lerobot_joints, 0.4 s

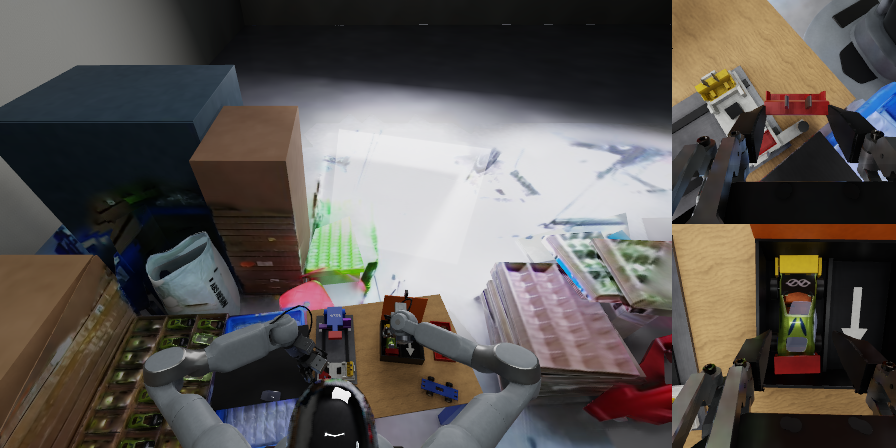R joints 18 38 -77 97 135 -24 53, 511 -246 164, 28 -3 -96, -8 -100 1, 56. L joints -10 -42 65 -105 -21 14 62, 322 51 210, -27 -43 -86, -86 51 1, 55. Camera -68 -8 1436, 71 1 -71, 1 -100 0
{"right_j1.pos": 17.7, "right_j2.pos": 38.1, "right_j3.pos": -76.8, "right_j4.pos": 97.2, "right_j5.pos": 135.2, "right_j6.pos": -24.0, "right_j7.pos": 52.7, "right_grip.pos": 57, "left_j1.pos": -9.9, "left_j2.pos": -42.0, "left_j3.pos": 64.7, "left_j4.pos": -105.2, "left_j5.pos": -21.3, "left_j6.pos": 13.9, "left_j7.pos": 62.0, "left_grip.pos": 56}

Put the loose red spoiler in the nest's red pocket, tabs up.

{"right_j1.pos": 17.7, "right_j2.pos": 38.1, "right_j3.pos": -76.8, "right_j4.pos": 97.2, "right_j5.pos": 135.2, "right_j6.pos": -24.0, "right_j7.pos": 52.7, "right_grip.pos": 57, "left_j1.pos": -2.0, "left_j2.pos": -38.3, "left_j3.pos": 58.6, "left_j4.pos": -103.0, "left_j5.pos": -25.7, "left_j6.pos": 25.6, "left_j7.pos": 49.3, "left_grip.pos": 45}
